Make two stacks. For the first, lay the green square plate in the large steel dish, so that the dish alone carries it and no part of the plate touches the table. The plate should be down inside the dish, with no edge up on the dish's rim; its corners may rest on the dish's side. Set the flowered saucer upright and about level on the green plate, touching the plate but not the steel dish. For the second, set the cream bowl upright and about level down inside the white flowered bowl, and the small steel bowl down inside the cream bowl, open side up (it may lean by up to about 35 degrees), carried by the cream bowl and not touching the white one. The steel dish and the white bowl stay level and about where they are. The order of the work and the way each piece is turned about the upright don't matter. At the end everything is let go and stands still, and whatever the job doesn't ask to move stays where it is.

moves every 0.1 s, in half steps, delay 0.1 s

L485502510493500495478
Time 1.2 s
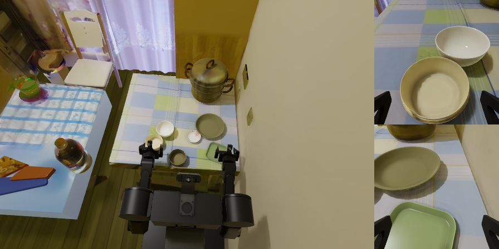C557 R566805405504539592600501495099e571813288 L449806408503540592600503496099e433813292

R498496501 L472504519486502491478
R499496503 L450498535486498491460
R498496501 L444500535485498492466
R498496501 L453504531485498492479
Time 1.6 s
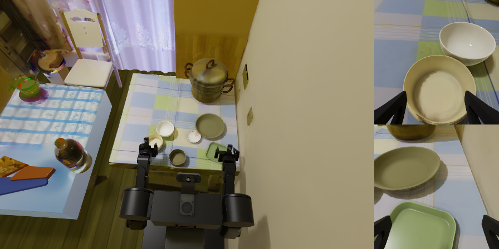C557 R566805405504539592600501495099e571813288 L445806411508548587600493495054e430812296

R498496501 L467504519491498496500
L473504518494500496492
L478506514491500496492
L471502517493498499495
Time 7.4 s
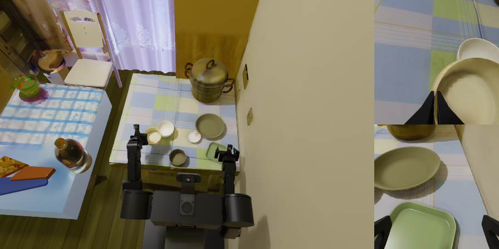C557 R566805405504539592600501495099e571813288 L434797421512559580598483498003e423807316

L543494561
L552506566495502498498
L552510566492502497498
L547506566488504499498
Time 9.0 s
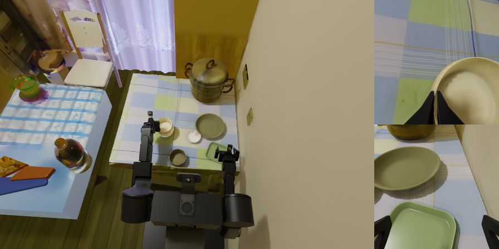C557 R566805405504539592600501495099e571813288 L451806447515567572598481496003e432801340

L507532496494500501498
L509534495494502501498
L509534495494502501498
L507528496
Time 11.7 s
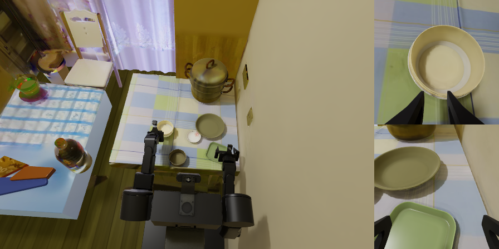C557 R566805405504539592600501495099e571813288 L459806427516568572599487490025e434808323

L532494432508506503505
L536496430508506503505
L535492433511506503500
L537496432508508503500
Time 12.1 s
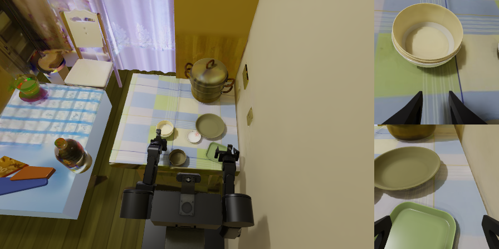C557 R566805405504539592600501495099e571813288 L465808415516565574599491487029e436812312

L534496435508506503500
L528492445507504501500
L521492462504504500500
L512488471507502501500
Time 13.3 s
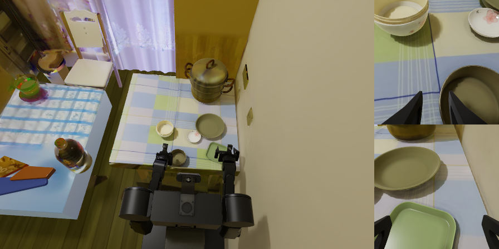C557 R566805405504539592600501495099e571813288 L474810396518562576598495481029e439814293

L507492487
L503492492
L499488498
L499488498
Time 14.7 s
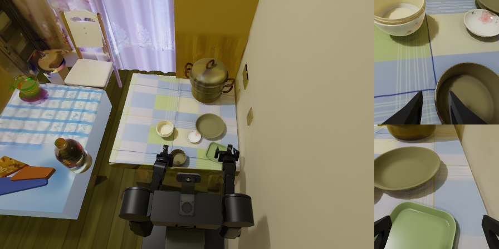C557 R566805405504539592600501495099e571813288 L475810394518561577598496480029e439814292

L504524516482500505500
L507526526479502504500
L508532525483502502500
L507538519487500502500
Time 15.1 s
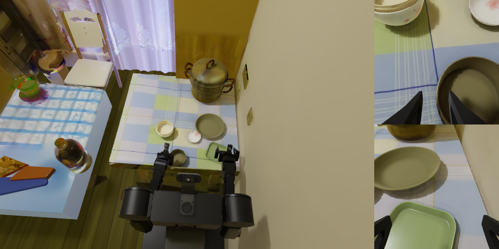C557 R566805405504539592600501495099e571813288 L475813395516570570598497480029e439814296

L508540507491500500500
L507532505
L504520503497500499472
L504514503497500499472
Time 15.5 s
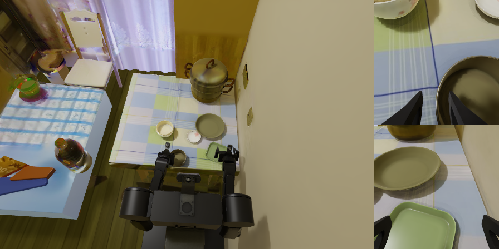C557 R566805405504539592600501495099e571813288 L476818397516572567598497480022e440814298

L504510503497500499485
L503510501
L503510501
L503510501e494498505
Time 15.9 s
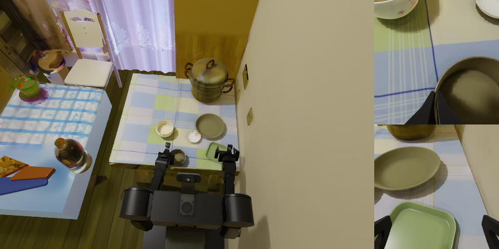C557 R566805405504539592600501495099e571813288 L476818397516572567598497480003e440814298

L502486504
L502464504
L494432519513502495498
L485406537528500493498
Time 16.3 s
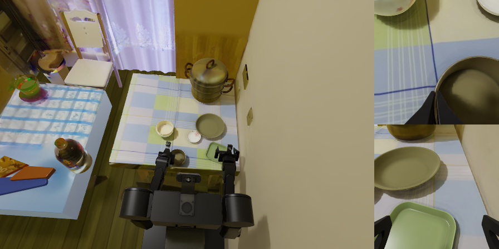C557 R566805405504539592600501495099e571813288 L477817397516574565598496480003e440814301

L476406541531498495498
L471422540529496496498
L476456519515496499498
L484474508506498499498
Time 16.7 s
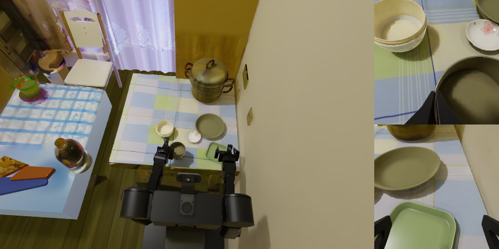C557 R566805405504539592600501495099e571813288 L475805404519563575598496479003e439813305

L488478506506498499498
L487478505506498499498
L487480505506498499498
L487480505506498499498
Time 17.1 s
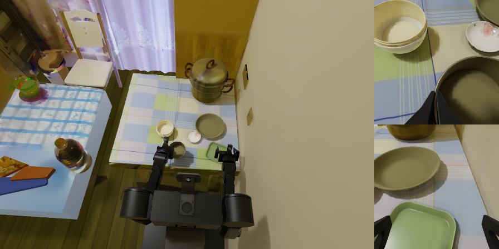C557 R566805405504539592600501495099e571813288 L475804404519563575598495479003e438813305

L490484503
L496490502
L498494501
L498498501
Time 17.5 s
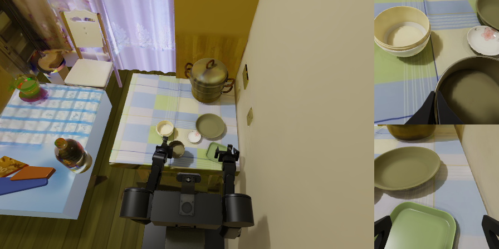C557 R566805405504539592600501495099e571813288 L474802404519561577598496479003e437813306

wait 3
L489494522
L479490542504500498498
L466490565
L464506566
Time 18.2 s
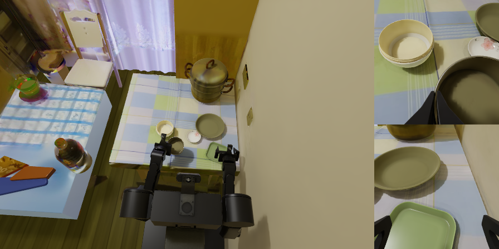C557 R566805405504539592600501495099e571813288 L472798409521557579597495478003e436812310

L468508561496498500498
L467504562
L468506564491498500498
L464506566489498501498
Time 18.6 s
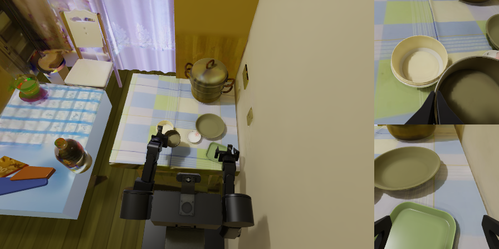C557 R566805405504539592600501495099e571813288 L466796421521558579597494478003e432809320

L465502567489498501498
L462506567487498502498
L464508566487498502498
L464508566486498503498
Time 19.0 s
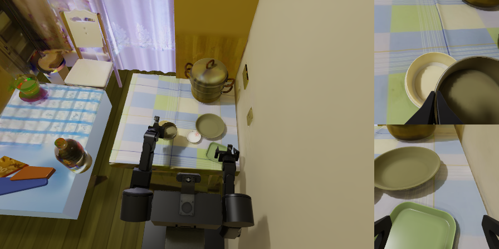C557 R566805405504539592600501495099e571813288 L459793436521561576597493479003e429802334

L465512567481500503498
L468512557483498502498
L474538541485498501498
L487564523487500500498
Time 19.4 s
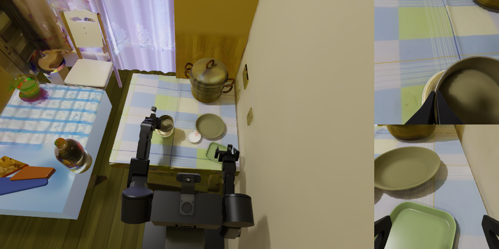C557 R566805405504539592600501495099e571813288 L455791446521566572597493479003e426796344

L489572514485498501498
L493562504487500502498
L497552499492500502498
L498546496492500502498
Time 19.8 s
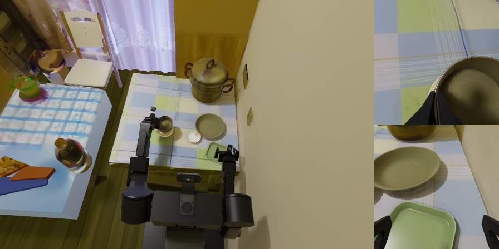C557 R566805405504539592600501495099e571813288 L453799450521570569597491479003e426795345

L499546494492500502498
L502542495495500503498
L503540492493500504498
L503542492492500502498
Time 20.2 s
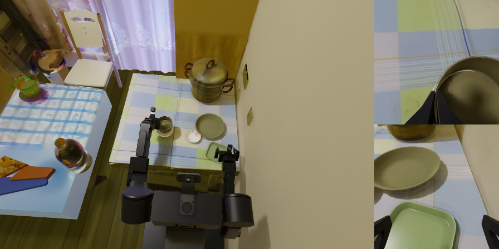C557 R566805405504539592600501495099e571813288 L452802450521570569598491480003e426795345

L503542492493502504498
L504544491493502504498
L504540491493500504498
L503534492493500504498
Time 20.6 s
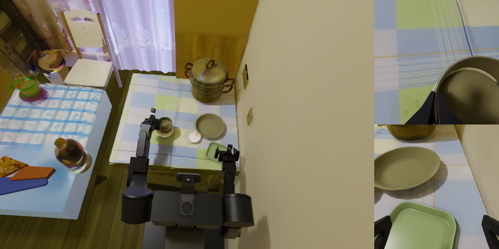C557 R566805405504539592600501495099e571813288 L452805450520570568598491480003e426796344

L504530491494502501498
L504528491494502501498
L503528492493500504498
L503528492495500503498
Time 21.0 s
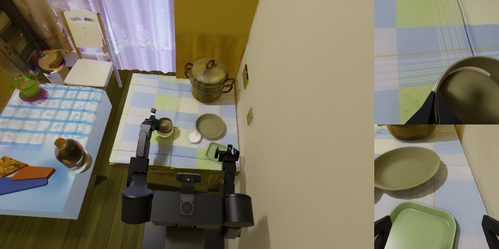C557 R566805405504539592600501495099e571813288 L452805450520570568598491480003e426796344

L504522494
L504514495
L504504498
hold
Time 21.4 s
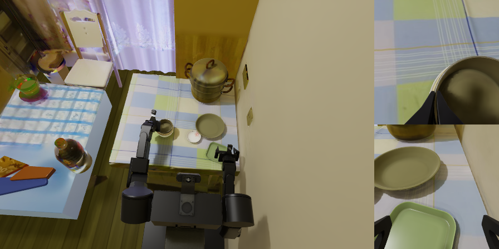C557 R566805405504539592600501495099e571813288 L452808449520572566598491480003e426796344

hold
R503508496496502506487 L500498500500500500514
R505514493493504513487 L500498500500500500513
R511522487488506520469 L501478502500500500514
R516528483484508526477 L498460501500500500505
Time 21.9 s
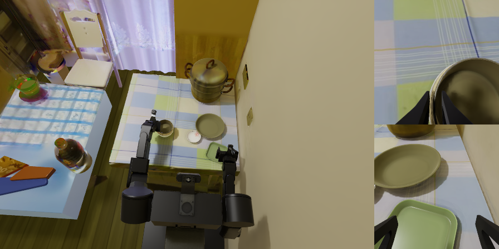C557 R566806404503542591600506494080e571813288 L452809449520573566598492480014e426796344

R516530483483510524464 L488436495506500499517
R513530482485510523477 L480412492514500497515
R509524486489506519488 L473420491516498496509
R509524486490506516490 L460438483516496496521
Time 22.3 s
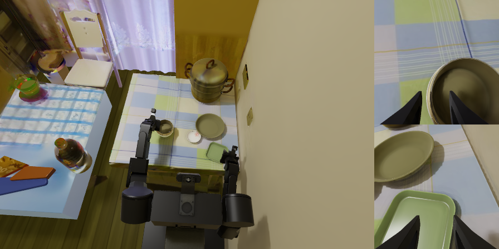C557 R568810402500551586597521488036e568814287 L452800447520572567597492479030e425796343

R509526486489506517490 L465454475515498494520
R507528487489506514494 L465468471512498496511
R506524490490504512500 L468476474510498497500
R503520492493502508500e504498495 L479478486508498498500
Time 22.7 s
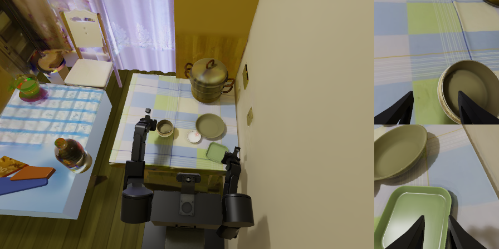C557 R570813400497556583595528484026e567814287 L446793443521566572597492479049e421797339

R504516494495504507500 L480480488508498498512
R503518492495502507500 L483482489505498497512
R501518493495500507500 L479484486505498497507
R504520491492502506500 L480484488506498499500e477498485
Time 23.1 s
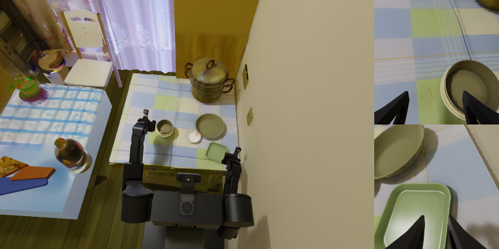C557 R570814399495557582593533482026e567814287 L444790441521562575597492479060e419798336

R506518490492502506500 L482486487506498499500e477498485
R507516492494502505500 L483486489
R508516494496504505500 L495492491
R507518492495504507500 L498494496
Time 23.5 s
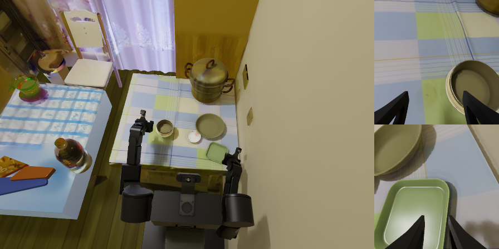C557 R570815398495559580592534481026e567814287 L441788439520560577598492480060e417797335

R505516493494502505500e509498495 L496496497
R504514495e509498495 L496496497
R500512496 L496496497
R500510496 L496496497
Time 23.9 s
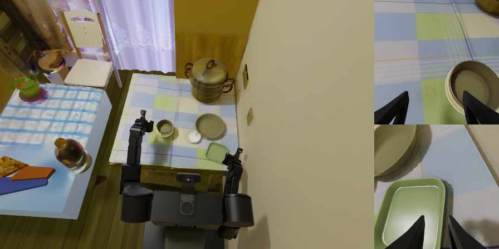C557 R571816398495560580590537478026e567814286 L441788439521560577598492480060e417797335

R500510496 L496498497
R500510496
R500510496
R501506497
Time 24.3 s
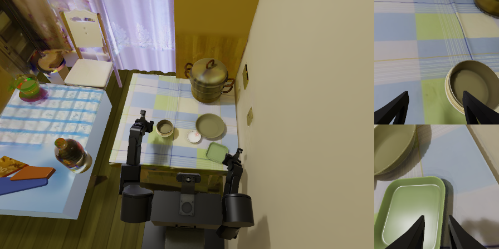C557 R571817398494561579590537478026e567814286 L441787439521560577598492480060e416797334

hold
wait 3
R497506504496498502500
R497510504490496503500
R498514510484494504500
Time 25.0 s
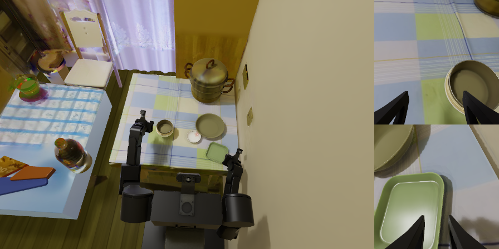C557 R571819397493564577590537478026e568814287 L441787439521560577598492480060e416797334

R498510519482494505500
R499506525484494504500
R498508521487494505500
R495516516490496503500
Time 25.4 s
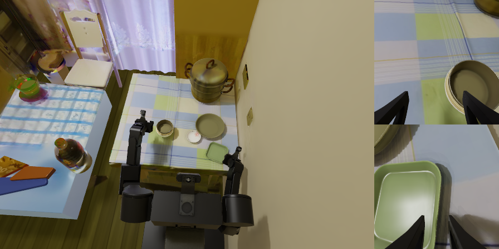C557 R570823398487574566590537476026e571813291 L441787439521560577598492480060e416797334

R494518514494498501500
R493514513
R495508512
R492514511
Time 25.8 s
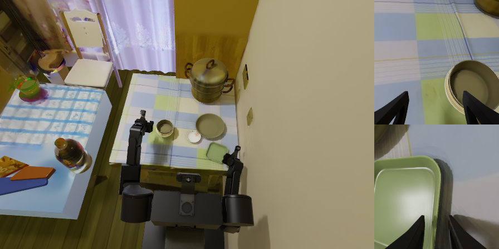C557 R569826399485576563590537476026e572813294 L441787439521560577598492480060e416797334

R491518509
R490518507498498501475e503500505
R492518506496498502475e505498506
R491512505496498502488
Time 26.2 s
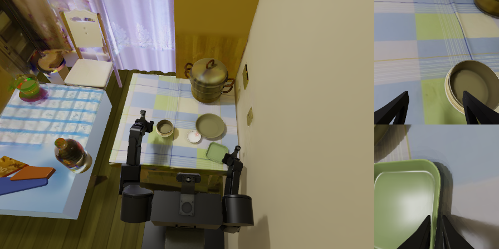C557 R569827400485575564590537477008e572813294 L441787439521560577598492480060e416797334

R501510502
R501510502
R500510500
R499494503500500500497
R498478505
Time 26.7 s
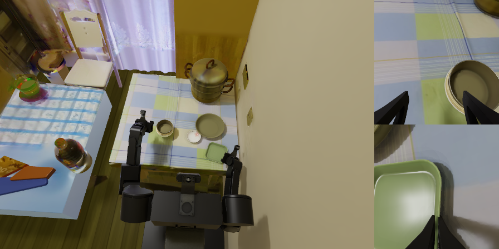C557 R568827400484575564590538477003e572813295 L441787439521560577598492480060e416797334

R498458517513504503497
R495440530527506504498
R493440530530506505498
R493446530528506506499
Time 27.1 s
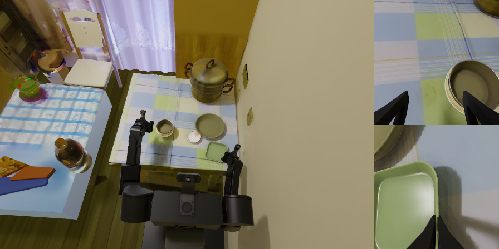C557 R568822403485570570589540479001e572813295 L441787439521560577598492480060e416797334

R493454526524506508500
R496458522522506507500
R499466516515506503500
R498474510508504503500
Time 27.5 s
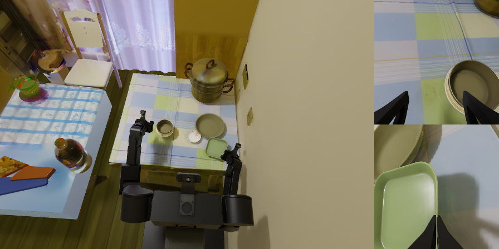C557 R567819406485562577587545481001e570814295 L441787439521560577598492480060e416797334

R499476507507502501500
R500474509507502501500
R502476508507502501500
R502476508507502501500
R501478506505502502500
R500484504
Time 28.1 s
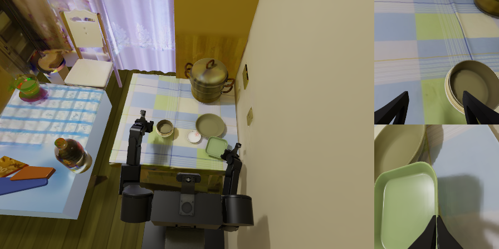C557 R567817407485560579587546481001e569814296 L441787439521560577598492480060e416797334

R501492502
hold
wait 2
R496494522497498499500
R490490546494496501500
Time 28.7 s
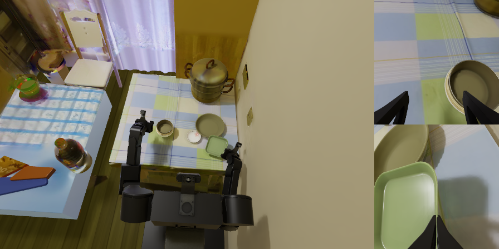C557 R567816408485559579587546481001e568814298 L441787439521560577598492480060e416797334

R485486571494496501500
R481500573488494499500
R477510566485492501500
R480510566487494500500
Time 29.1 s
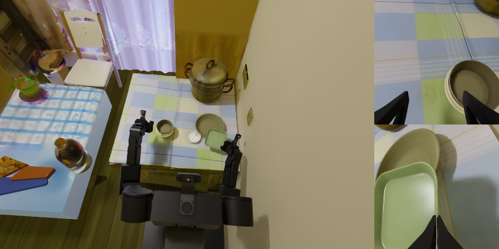C557 R565810422482562576586548482001e569811313 L441787439521560577598492480060e416797334

R484512569486494498500
R482514570486492498500
R483516572486492498500
R485520571484494499500
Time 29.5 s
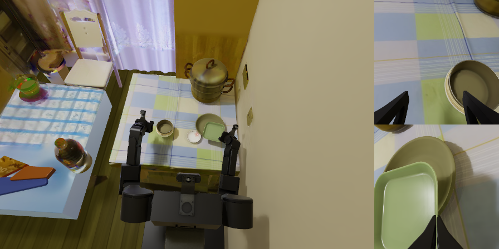C557 R563809434479565573586547482001e569807326 L441787439521560577598492480060e416797334

R486522568484494499500
R485530562484494499500
R486540552486494498500
R488544542487494500500
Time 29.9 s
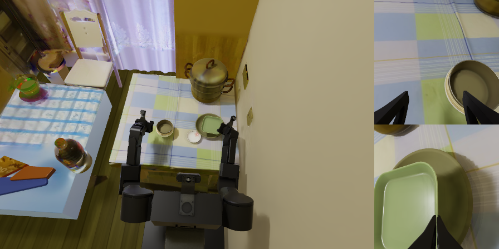C557 R560810449477570567586547481001e570799340 L441787439521560577598492480060e416797334

R492538520488496499500
R495538507493498499500
R495542503
R494546501493496499500
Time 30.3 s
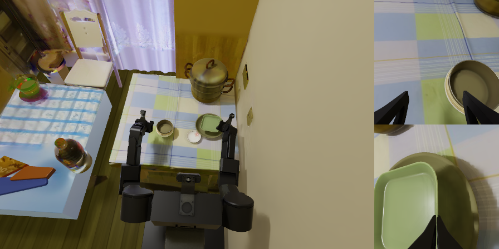C557 R560814452477572565587546481001e570796345 L441787439521560577598492480060e416797334

R493540499493496499500
R496532502
R496522502
R497522499
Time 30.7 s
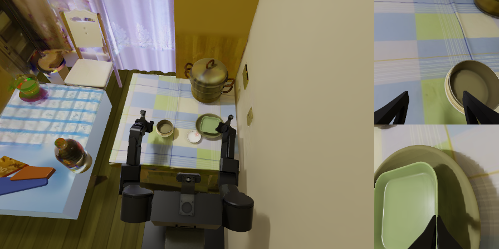C557 R559819453476573564587546481001e570796345 L441787439521560577598492480060e416797334

R497524499
R496528497
R498526496
R498520496
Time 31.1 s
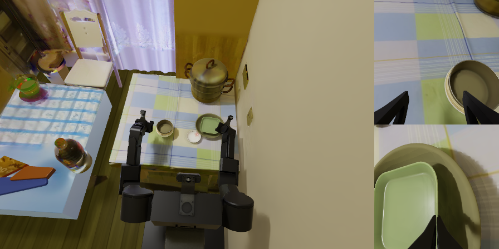C557 R559821453476573564587546481001e570796345 L441787439521560577598492480060e416797334

R498516496
R498514496
R498514496
R498514496
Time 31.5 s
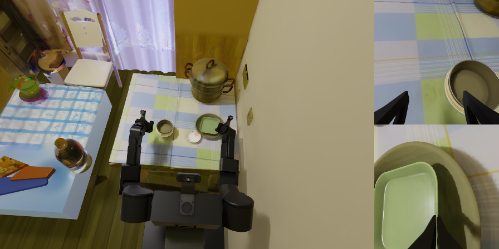C557 R559822453476573564587546481001e570796345 L441787439521560577598492480060e416797334

R501510497
R501506497
hold
hold
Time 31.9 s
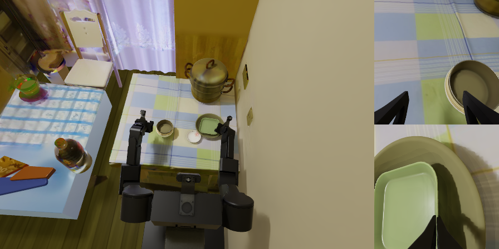C557 R558823453475574563587545481001e570796345 L441787439521560577598492480060e416797334

hold
R499500498498500501514
R496496500498500501510
R507478496500500500508
R518460491
R513440482508496494506
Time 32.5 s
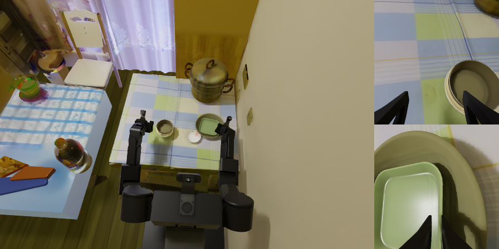C557 R558822452474575561587546481010e570796345 L441787439521560577598492480060e416797334

R509430473513490486506
R485460467516482478506
R460492466518478473500
R441510463515474472500
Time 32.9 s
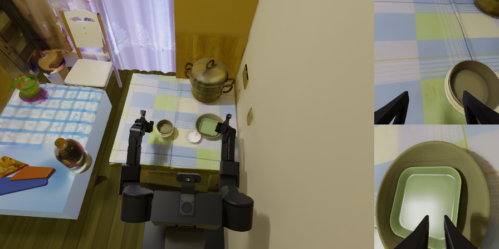C557 R555812448474572564592539494017e572798342 L441787439521560577598492480060e416797334

R436508463515474472500
R437502465516474474500
R435500466516474474500
R437502465518474473506
